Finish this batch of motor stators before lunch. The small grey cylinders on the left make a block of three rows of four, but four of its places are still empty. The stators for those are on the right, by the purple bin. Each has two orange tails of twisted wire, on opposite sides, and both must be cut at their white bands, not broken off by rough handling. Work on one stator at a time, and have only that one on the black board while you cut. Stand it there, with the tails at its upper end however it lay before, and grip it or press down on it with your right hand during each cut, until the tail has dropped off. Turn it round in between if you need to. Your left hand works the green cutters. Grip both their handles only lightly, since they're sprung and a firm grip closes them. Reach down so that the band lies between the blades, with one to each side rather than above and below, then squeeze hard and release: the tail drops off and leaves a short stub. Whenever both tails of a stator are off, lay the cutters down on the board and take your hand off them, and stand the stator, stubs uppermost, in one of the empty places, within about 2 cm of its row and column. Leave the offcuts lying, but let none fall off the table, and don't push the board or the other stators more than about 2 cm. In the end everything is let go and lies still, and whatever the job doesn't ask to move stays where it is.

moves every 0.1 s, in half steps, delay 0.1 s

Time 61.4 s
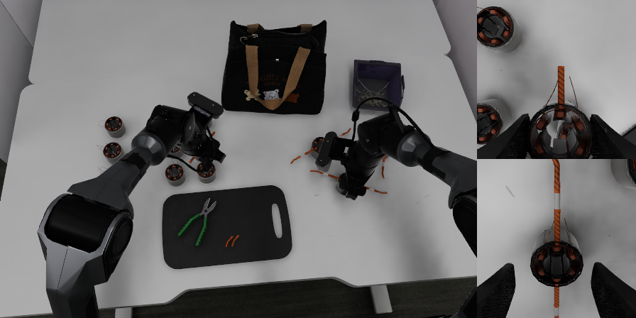C564 R558716341500600502536498593062 L475707361514595527584503446046

L462490553
L460492559500504496490
L455490567500506494490
L464488553502504494490
L462490553502504494490
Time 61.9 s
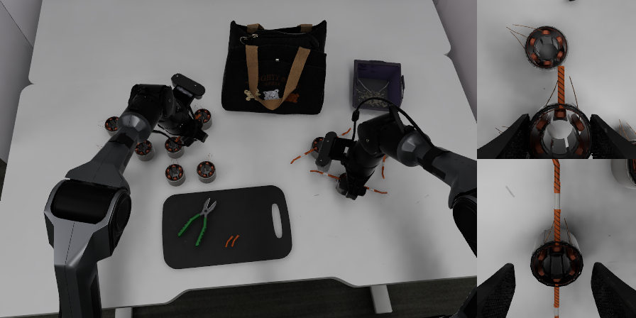C564 R558716341500600502536498593062 L466709372516595527583501444046

L460494559504506494490
L461496561506508494490
L469492546504506494490
L480504531504506496490
L490512521502504496490
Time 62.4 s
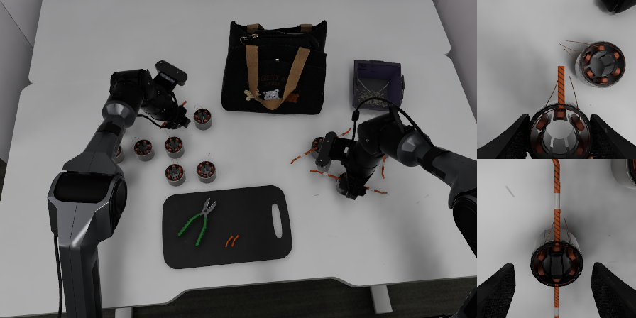C564 R558716341500600502536498593062 L457711383519594528581501442046

L497518518502504496490
L499514518504502496490
L501502518506502496490
L499496516506500496490
L501494514506500496490
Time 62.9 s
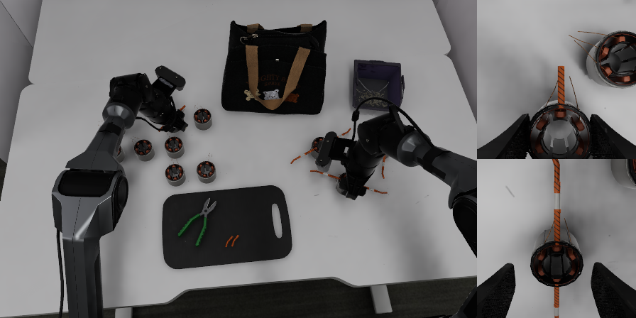C564 R558716341500600502536498593062 L456718384520594526580500440046

L503496512506500496490
L503498510506498496490
L503502508
L502502506
L504496506
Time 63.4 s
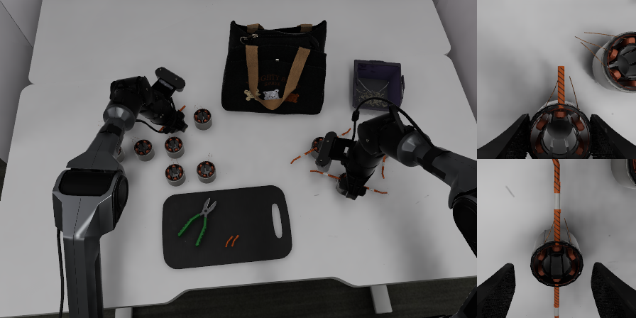C564 R558716341500600502536498593062 L456720385520594528580501440046

L504492504
L504488504
L504486504
L504486504
L502486504
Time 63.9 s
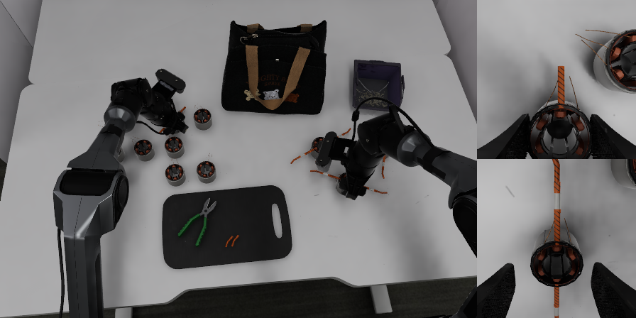C564 R558716341500600502536498593062 L456721385521594528580500440046

L502488504
L500488504
L500490504
L500490504
L500492504
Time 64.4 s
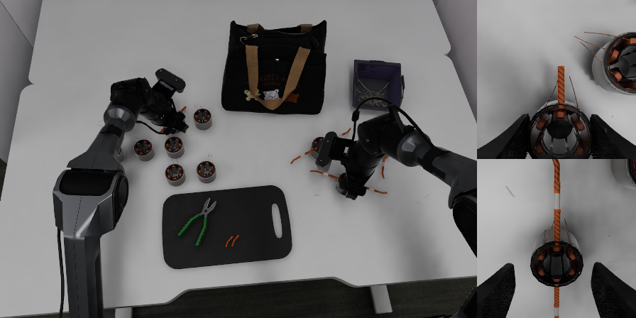C564 R558716341500600502536498593062 L456721385521593528580500440046

L500494502
L500496502
hold
hold
hold
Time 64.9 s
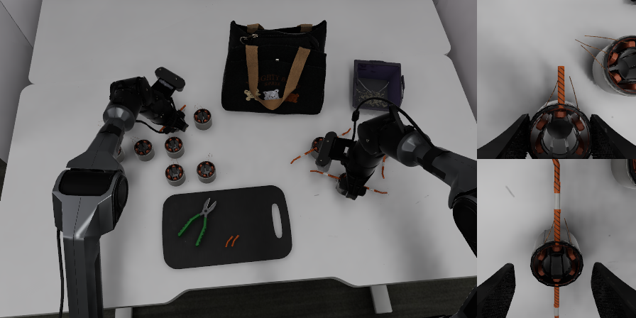C564 R558716341500600502536498593062 L456720385522593529580500440046

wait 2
L500504500
L500506500
L500510500
L500514500
L500518498
L500522498
L498528498
L498532494
L498536494
L499540492
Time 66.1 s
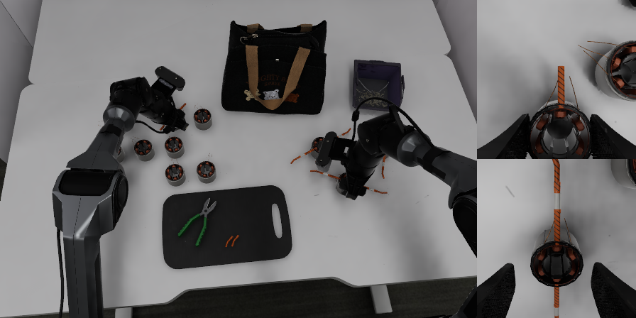C564 R558716341500600502536498593062 L456720387522592531580501440046

L501536492
L501534492
L501530492
L501530492
L499530492
L499530492
L500500500500500500490
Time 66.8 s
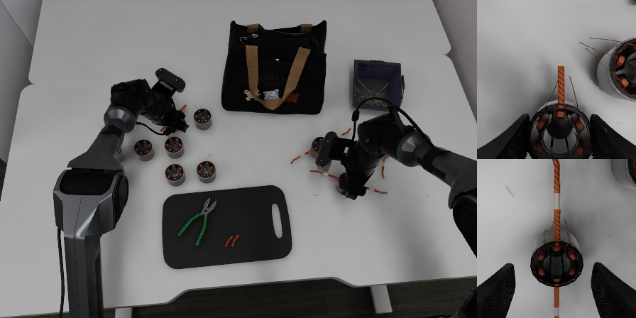C564 R558716341500600502536498593062 L456722387522592531580501440046

L500500500
L500504498
L500504498
L500504500500500500514
L500504498500500500512
L500504498500500500510
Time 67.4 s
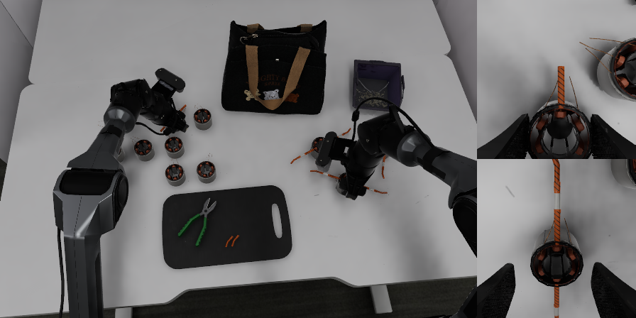C564 R558716341500600502536498593062 L456721387522592532580502440056

L500506494
L500504494
L500502496
L498484494
L498464494
L497438486
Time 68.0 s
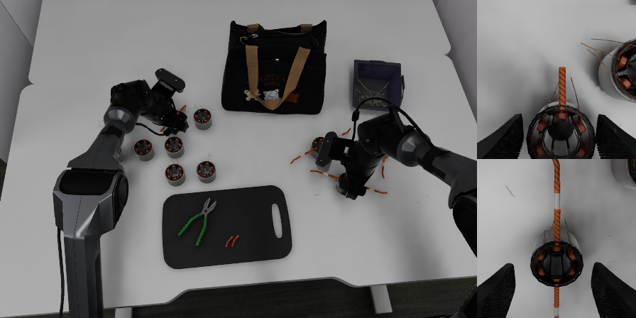C564 R558716341500600502536498593062 L456721387522592532580501440057

L495416480500498502500
L501432458502490502515
L505462434502484504515
L508492418506484504508
L516504417510486505500
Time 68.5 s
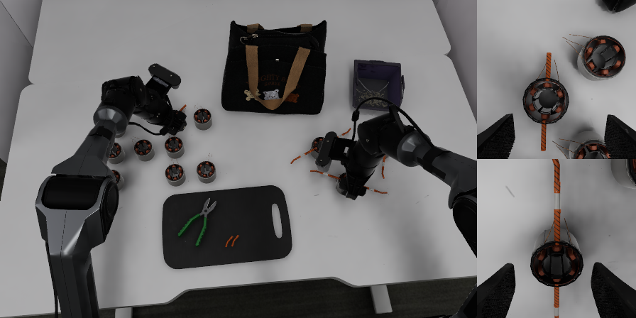C564 R558716341500600502536498593062 L456710378520592533583501444071

L515500439512488503500
L514498443516490503500
L513498437518490501500
L513498435518492501500
L515502433518494499500
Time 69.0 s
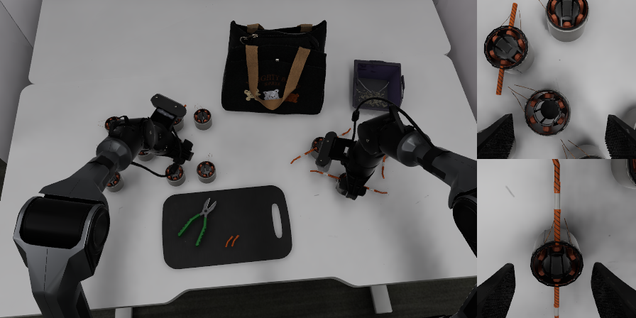C564 R558716341500600502536498593062 L459711362516590540587506452072

L517502431520496497500
L519502429520496497500
L519504427520498495500
L519504427521498492500
L519506427521500492500
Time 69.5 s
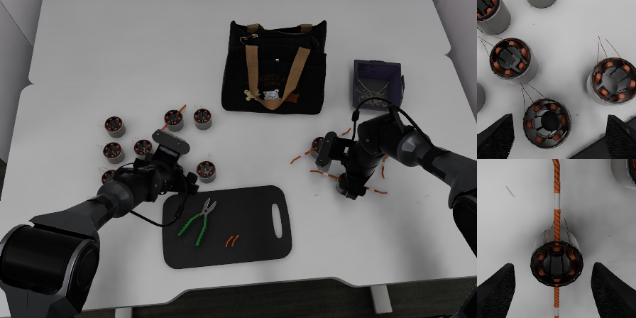C564 R558716341500600502536498593062 L462713345515585550589510456072

L521508427517502489500
L523508428517504487500
L523508428515504485500
L525508428513506485500
L523508436511506485500
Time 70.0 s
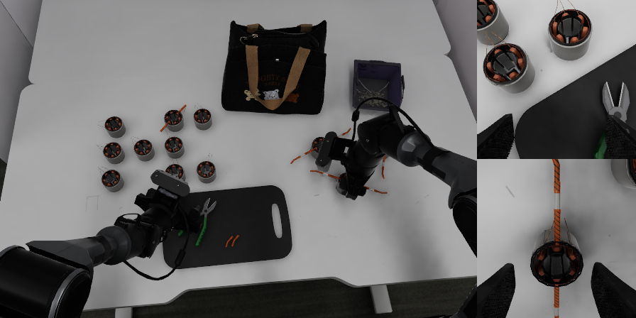C564 R558716341500600502536498593062 L465716326522578559590508456072

L522506445509506487500
L519504457507506488500
L516502467507506490500
L514502473505506492500
L514502475502506494500
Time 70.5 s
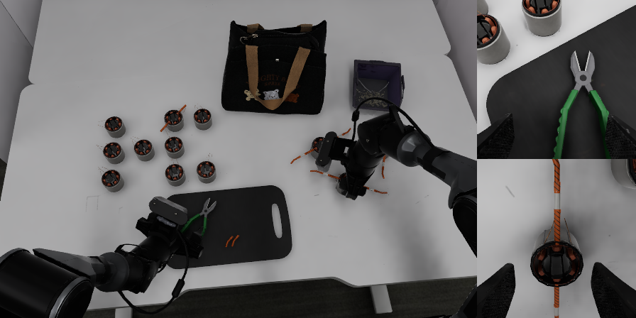C564 R558716341500600502536498593062 L467717318527574561589504455072

L514504477500504494500
L512506479500504494500
L511506481500504494500
L509508481498504496500
L511510481498504496500
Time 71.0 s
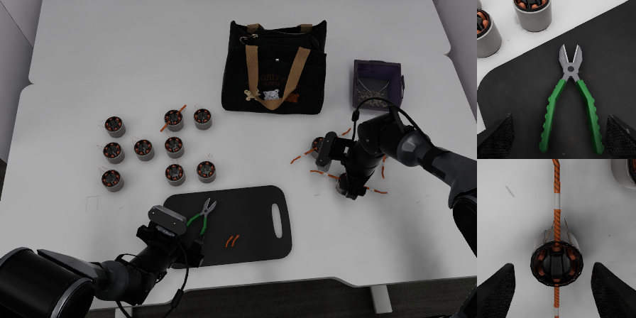C564 R558716341500600502536498593062 L468717314530572562589502454072

L509508485
L507506490
L506504494
L506506494
L506506494
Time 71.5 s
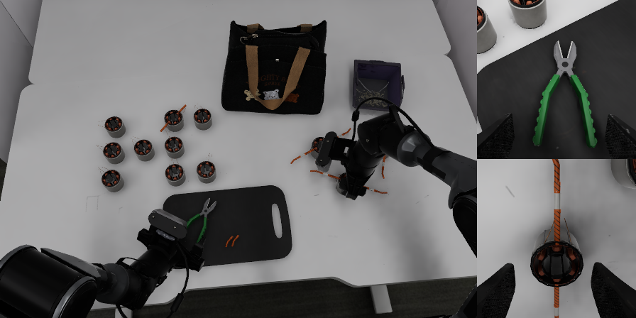C564 R558716341500600502536498593062 L469718312532572562589501454072

L504506494
L504504496
L502502496
hold
hold
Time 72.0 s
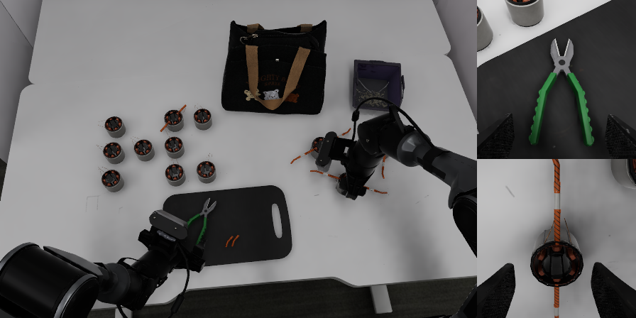C564 R558716341500600502536498593062 L469718312532572561588500453072

hold
hold
R500512502 L502508502
R500522502 L502512502
R500528502 L504514502
R502526502 L504510504500502500500
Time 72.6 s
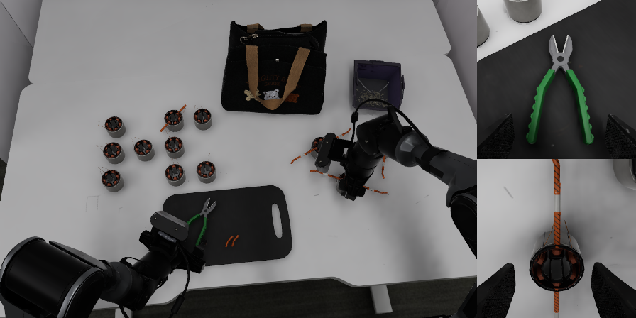C564 R558718341500600502536498593062 L469720312533573561588500452072

R502522504 L502508504
R502518504 L502508506
R502518502502498500500 L503506508
R500518502 L503506508
R500516502 L501504510
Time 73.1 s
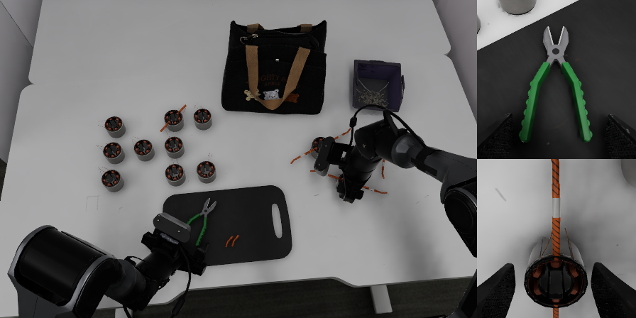C564 R558722341500600502536498593062 L470723311533573559587500451072

R500510502 L501500512
R502504502 L501498510
L499498508
L499498508
L499498508
L499498508
R502500500500500500460 L500498506502500500474
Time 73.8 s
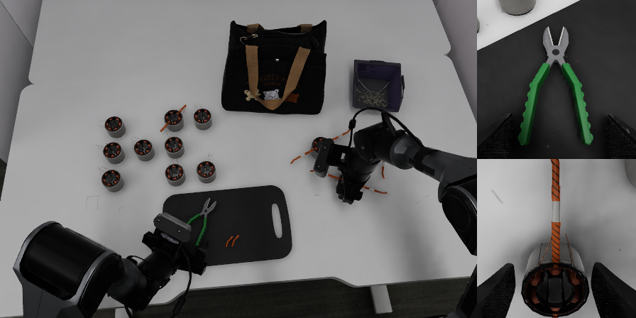C564 R558723341500600502536498593062 L470723312534573560587500451072

R500500500498500500460 L500500504502500500474
R500500500498500500460 L500500502500500500486
R500500498498500500460
R498500500500500500460
R498500500500500500460
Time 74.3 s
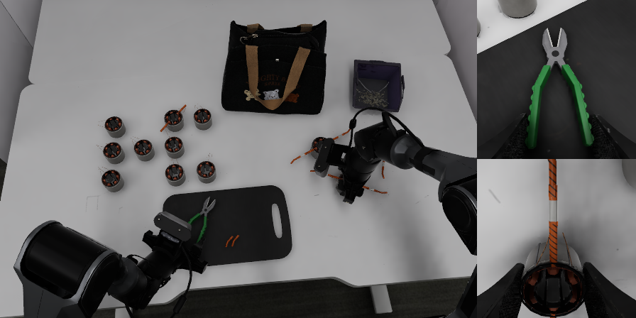C564 R558723341500600503536498593046 L470723312534572560587500451049

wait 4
R500480500 L500486496
R500462500 L500472494
R494436500500496500490 L504450478494504502500
R486410503504492502490 L505434464490506501500
R464416499506478502490 L508434450484508503500
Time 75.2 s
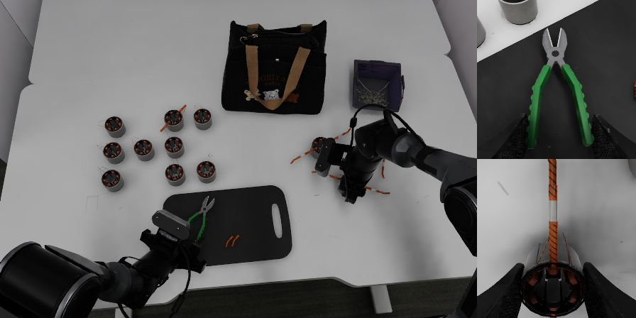C564 R559720340501600500535500594046 L470717311533574559587500451049

R443438490506466502490 L510438443482508503500
R429460481504456502490 L511444439479510507500
R425470478504454502490 L511446439477510510500
R423472480504454502490 L509452438471512516500
R421476482504452502490 L506458440468510520500
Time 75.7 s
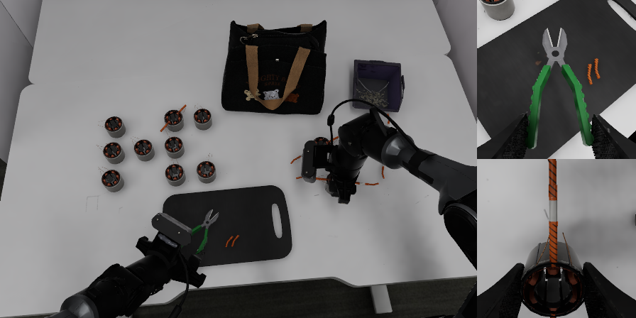C564 R548712337501600500510500600046 L472705300534582546584496445049

R421480480504452502490 L504466442468512526500
R421486478502452502490 L504470444466510528500
R422490476502452502490 L502474450468510530500
R420492476502452502490 L501480456468512532500
R420494476502452502490 L501490464474510528500
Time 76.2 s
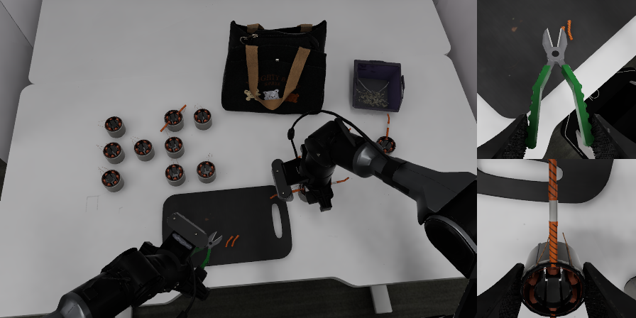C564 R532711332500600501476499597046 L474698289520595523579498439049

R418494474502454502490 L498494470478508524500
R418496474502454502490 L499498480487504515500
R416496474502452502490 L499500490493502508500
R414500474502452502490 L500502494
R414502472502452502490
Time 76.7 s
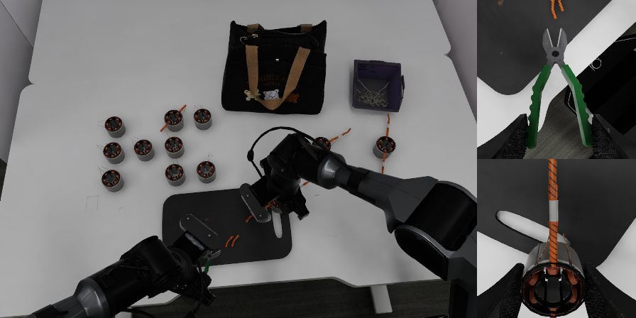C564 R514714326500600501442499581046 L474697285509599512577500436049

R420508472502456502490
R424514474502460504490
R449520484502472504490
R469522492502484504490
R482510499504494504490
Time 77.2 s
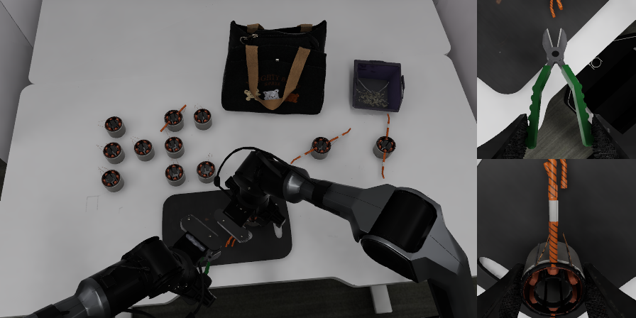C564 R503720321501600500424501565046 L474697285509599511576500436049

R484496503504498506490
R486488501504500506490 L509500511
R488486501 L516502521
R490486501 L526504532
R490486501 L527504536
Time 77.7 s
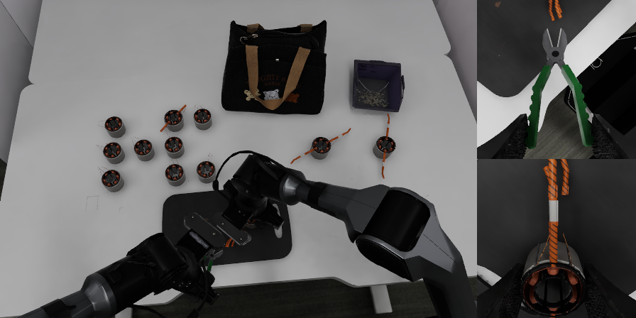C564 R502722321501600500423500564046 L475697286508599510576501435049

R492488501 L528504534
R494488502 L524502530
R496490502 L518502525
R496494500 L516500521
R498502500 L515500519
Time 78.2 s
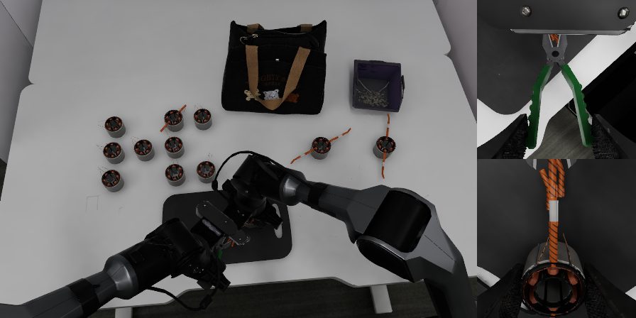C564 R501721321499600501423499564046 L480698291507599510577501436049

R500510500 L515500519
R500514498 L514500521
R502514498 L513500519
R504514496 L509500513
R504512496 L505500508
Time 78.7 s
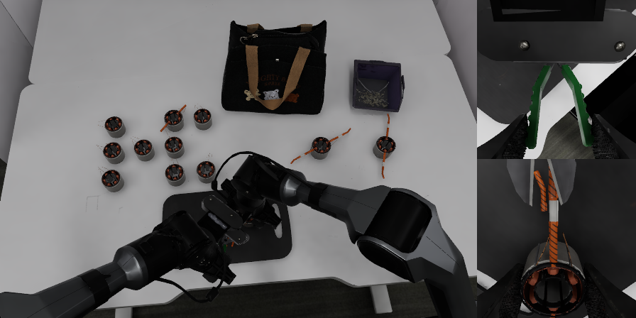C564 R501721322497600502423497563046 L482699294507599510576501436049

R504512496 L506500506
R504512496 L504498506
R504512496 L504498506
R504510496 L504498504
R504508498 L504498502
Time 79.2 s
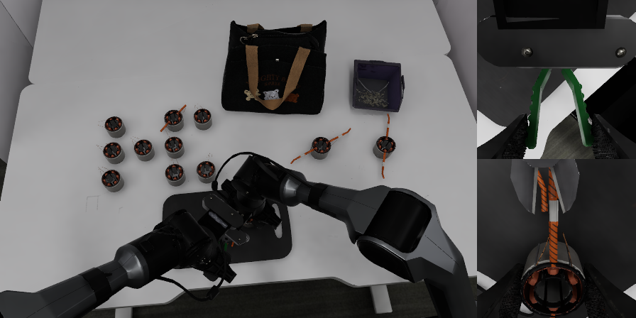C564 R501722321498600502423497563046 L482699295508599511576501435049

R502506498
R502504498
R502504498
R502504500
R502504498
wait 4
L500508502
L502514504
L502520506
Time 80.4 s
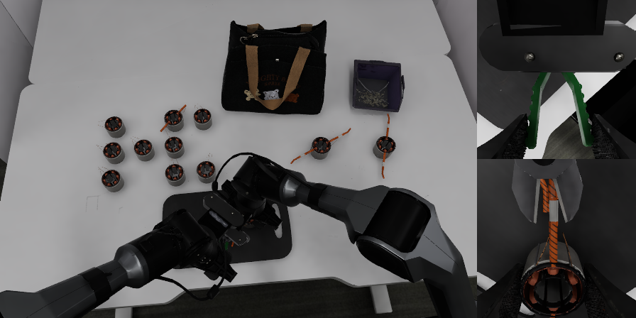C564 R501722321498600502423497563046 L483699296509599512576501435049

L500524504
L498524502
L496526500
L496524498
L494520496
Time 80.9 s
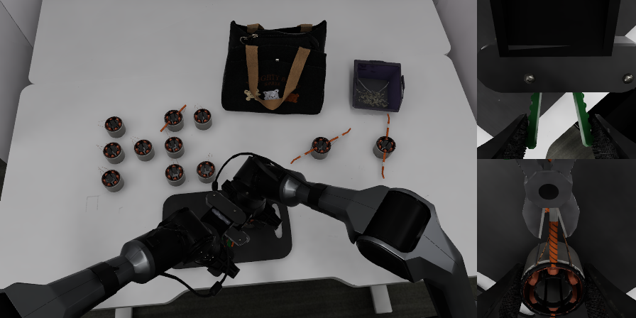C564 R501722321498600502423497563046 L484702297510599512576501435049

L492514493
L492512493
L492510493
L492510493
L492508493
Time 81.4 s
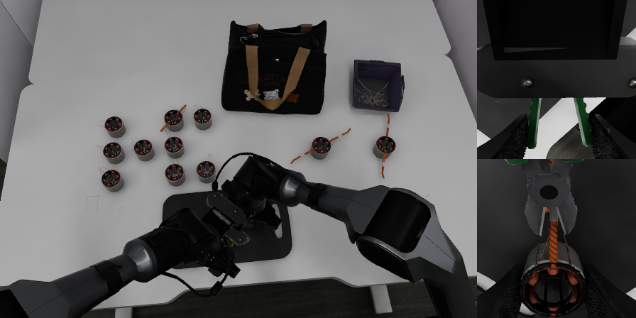C564 R501722321498600502423497563046 L484703297510599512576501435049

L494506496498500502460
L498502498500500502460
L500500500500500500465
L500500500500498500480
L500500500500498500480
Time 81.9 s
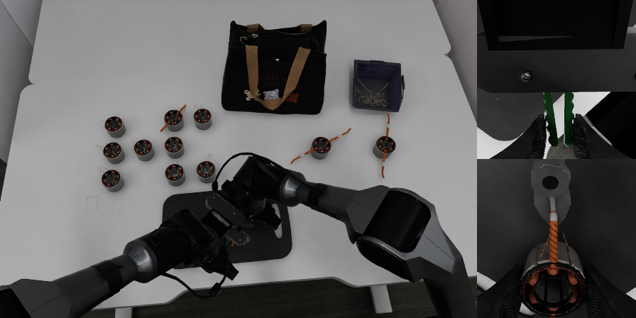C564 R501722321498600502423497563046 L483704297509599511576501435021

L500500500500498500480
hold
hold
hold
hold
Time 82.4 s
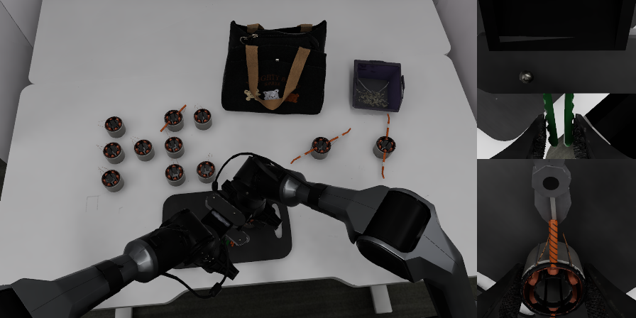C564 R501722321498600502423497563046 L483704297509599511577501436021

hold
R500484500 L496496496500500500527
R500468500 L492492493500500500527
R500470500 L489478489500500500519
R498472502 L487464487
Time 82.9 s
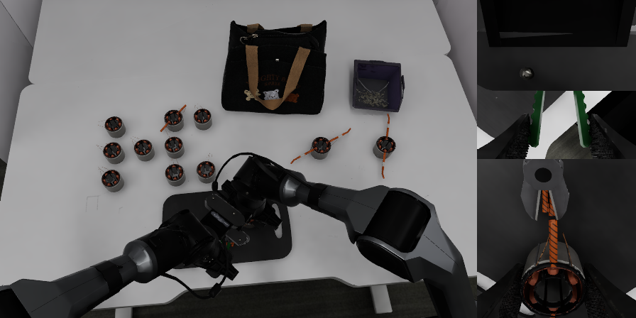C564 R501722321498600501423498563046 L483704296509599511577501436047

R496472504 L491468491
R494472506 L494468494
R493472508 L500466500
R493472508 L504468502
R491474507502544504490 L506476502
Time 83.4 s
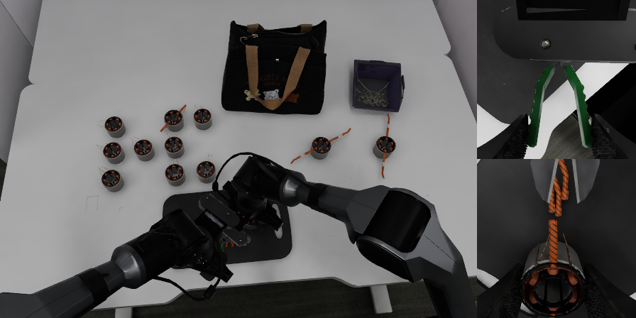C564 R502722320500600500423500564046 L480699295507599511577501436048

R491478507502590504490 L506484500
R494484506502624504490 L506488500
R496488504500634504490 L506488502
R496490504500636504490 L508488503
R496490506500636504490 L506488500
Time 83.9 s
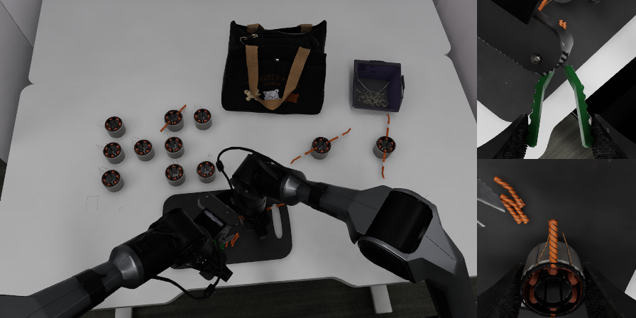C564 R501720321499600500480500598046 L480698295507599511577501436048

R498490506500638502490 L506490500
R498490506500638502490 L504494500
R496490506502638502490 L504498500
R496492506502636504490
R496492506502636504490
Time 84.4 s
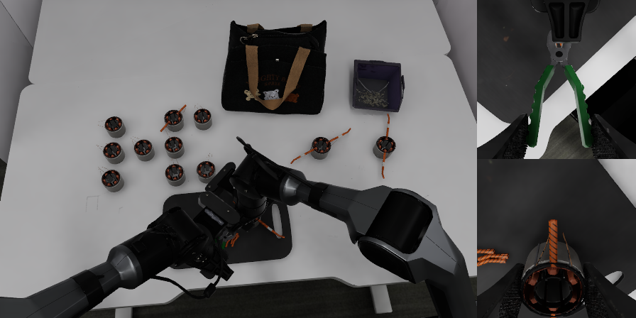C564 R502720321500600499571500571046 L481697295508599511577501436048

R496492506500636502490
R498492506500638502490
R496494506500638504490
R496496504500638504490
R496496504500638504490
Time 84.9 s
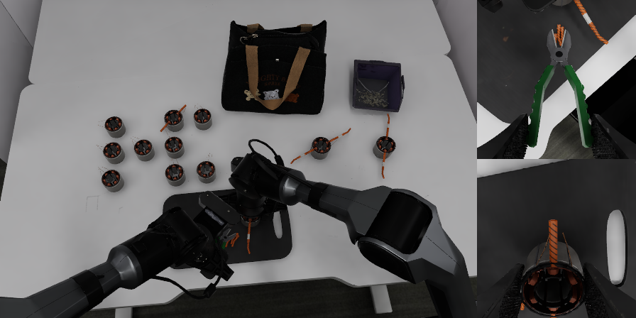C564 R502719321501600500596499472046 L481696295508599511577501436048

R496496504500592502490
R496496504500548502490
R496496504502514502490
R498498504
R498506504
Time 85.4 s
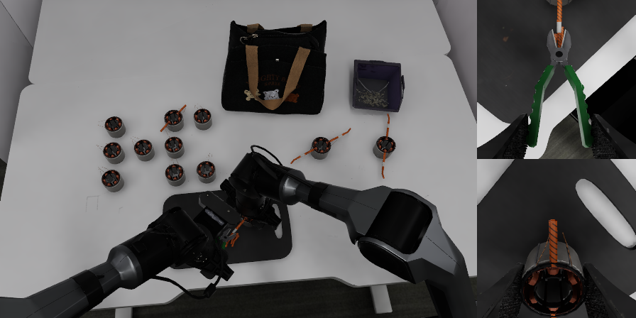C564 R502719321500600499577499437046 L481696295508599511577501436048

R498512504
R498516502
R500522502
R500526500
R500528500
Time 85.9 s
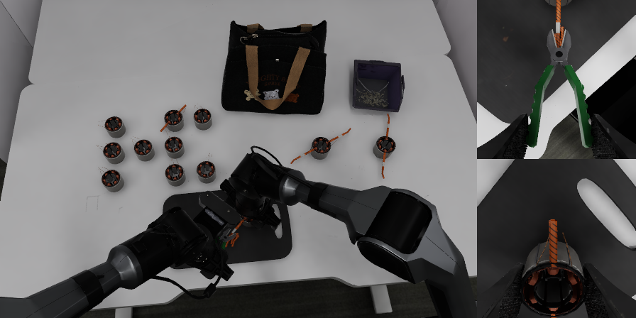C564 R502720321500600500577500436046 L481696295508599511577501436048

R502522500
R502516500
R502512500
R502512500
R502512500
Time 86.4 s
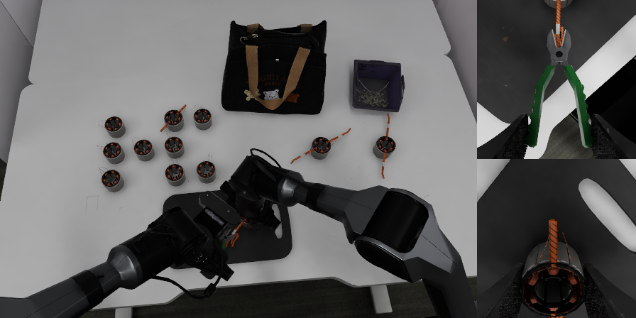C564 R502722321500600500577500436046 L481696295508599511577501436048

R502510500
R502508500
R502506500
R502506500
R502506500
R502506500
R502506500
R502504500 L502510504
R502504500 L504518506
R502504500 L505524508
R502506500 L504520506
R502504500 L500522504
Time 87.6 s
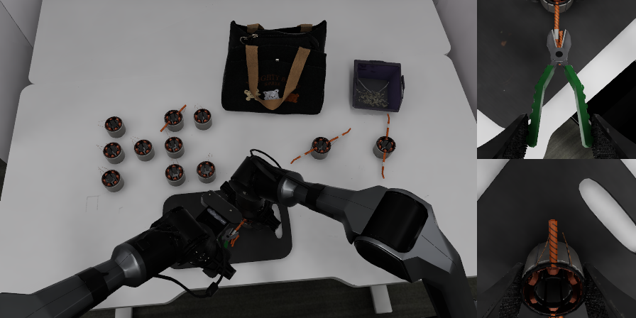C564 R502722321500600500577500436046 L482698296509599512577501436048

R502504500 L498524504
R502506500 L496526504
R502506500 L496526502
R502504500 L496526502
R502504500 L494520502
